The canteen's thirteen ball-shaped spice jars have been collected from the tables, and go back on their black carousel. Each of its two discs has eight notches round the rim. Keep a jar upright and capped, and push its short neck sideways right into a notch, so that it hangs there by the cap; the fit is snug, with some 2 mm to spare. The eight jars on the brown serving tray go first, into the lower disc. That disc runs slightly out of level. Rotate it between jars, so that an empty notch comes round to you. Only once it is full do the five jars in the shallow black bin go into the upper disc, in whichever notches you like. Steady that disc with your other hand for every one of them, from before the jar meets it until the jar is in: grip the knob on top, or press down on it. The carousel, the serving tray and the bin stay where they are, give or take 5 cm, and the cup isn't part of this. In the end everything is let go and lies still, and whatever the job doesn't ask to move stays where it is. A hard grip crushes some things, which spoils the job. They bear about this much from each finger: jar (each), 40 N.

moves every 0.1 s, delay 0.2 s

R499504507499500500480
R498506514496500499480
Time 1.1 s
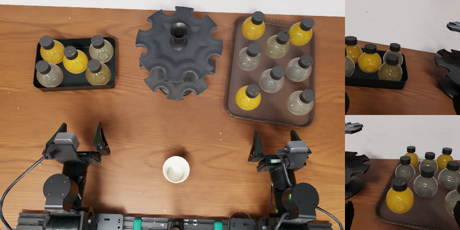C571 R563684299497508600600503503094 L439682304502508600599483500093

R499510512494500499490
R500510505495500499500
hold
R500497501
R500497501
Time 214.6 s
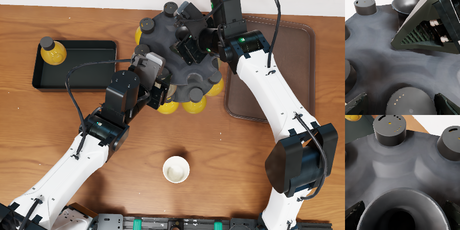C571 R503672361441565548560496580073 L489672337545540580587498451059

R499499498 L490493518504523500500
R499501498 L496488517505523499500
R499502498 L497488516505522499500
R499503497 L498488515505520499500
R499503497 L498487514505518499500
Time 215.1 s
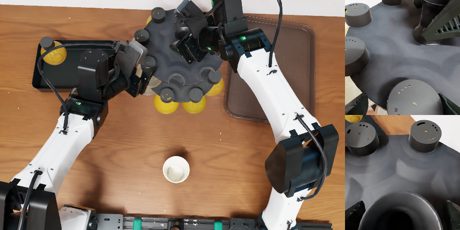C571 R503670361441565548560496580073 L479674346561540569576497435059

R500503498 L499487513505516498500
R500502498 L499487512505515498500
R499502498 L499489510504512499500
R499502498 L498490509504510499500
R499502499 L499490508504508499500
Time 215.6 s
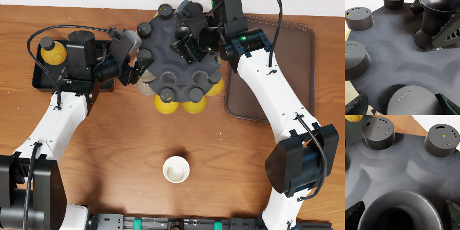C571 R503671360441565547560496580073 L478674352572538557563497422059

R499502499 L498490507503506499500
R499502499 L498491503503502499500
R499502499 L498491501503498499500
R500502499 L496491498502496499500
R500502499 L494494495500495499500
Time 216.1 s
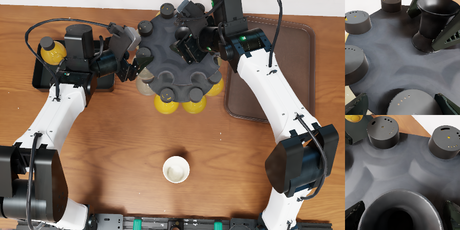C571 R503671360441565547560496580073 L479673354576537553558498418059

L488488491500493500500
L483483488501491500500
R500502500 L471482486501487500500
L459486486500482500500
R500502500 L464492491499484500500
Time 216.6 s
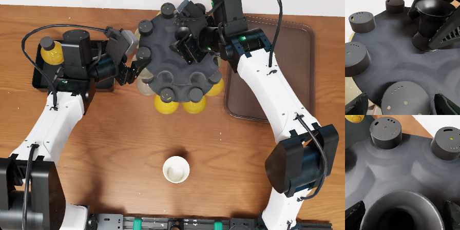C571 R503671360440565547560497580073 L476671350573536558563500422059

L463501499498484500500
L460508505497484500500
L458511507498483500500
L458511510499483500500
L457512511499483500500
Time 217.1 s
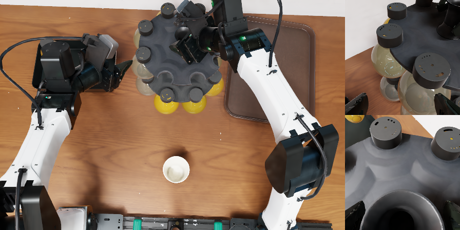C571 R503671360440565547560497580073 L462671348560537571577500436059

L455515512498482499500
L455520513497482499500
L455525513496482499500
L454526513496482499500
L454525513496482499500
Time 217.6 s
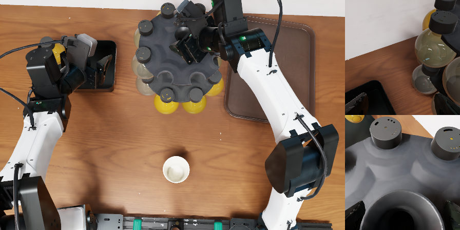C571 R503671360440565547560497580073 L447675353544536582588502453059

L453525512496481499500
L454524512496482499500
L453524512496481499500
L452524512497481499500
L452522512498481499500
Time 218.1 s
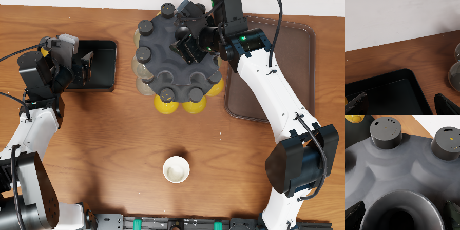C571 R503671360440565547560497580073 L431684358525538589596501472059

L451521512497481499500
L451520513497481499500
L453514514499482499500
L463503513501486500500
L467501512502488500500
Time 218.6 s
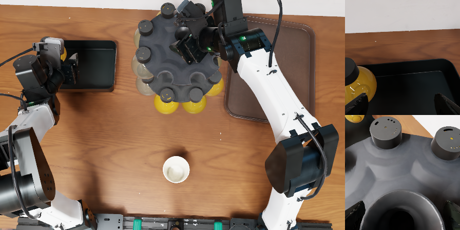C571 R503671360440565547560497580073 L416695362507542590600500492059

L469500512502489500500
L470502511501489500500
L472501509501490500500
L475498509502491500500
L477497509502492500500
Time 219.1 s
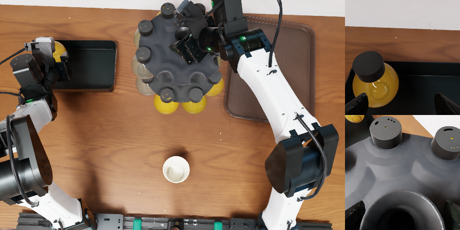C571 R503671360440565547560497580073 L408699365496543590600501504059

L479497508501493500500
L479498508501494500500
L479497507502494500500
L480499507501494500500
L484497506501495500500
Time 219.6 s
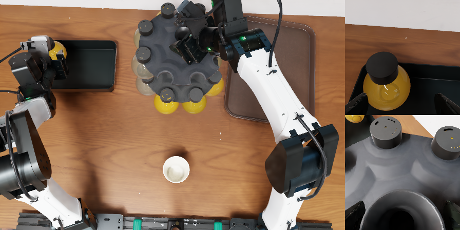C571 R503671360440565547560497580073 L403700367490543590599501510059

L486495506502496500500
L488494505502496500500
L488495505502496500500
L488495505502497500500
L489495505502497500500
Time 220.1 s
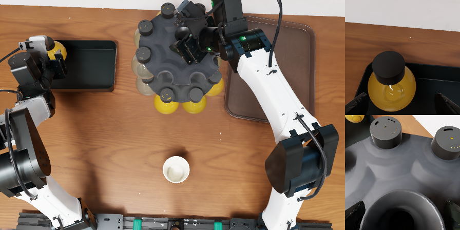C571 R503671360440565547560497580073 L402701367488543590599501513059

L491496504
L495497502
L497499501
hold
hold
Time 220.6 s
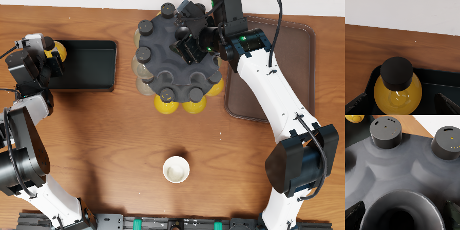C571 R503671360440565547560497580073 L399700368486541590599501515059

hold
hold
R501504499500500500495 L499501504
R502507499500500500495 L498503508
R502508499501500500490 L497505511
R502504500502500501490 L498507511
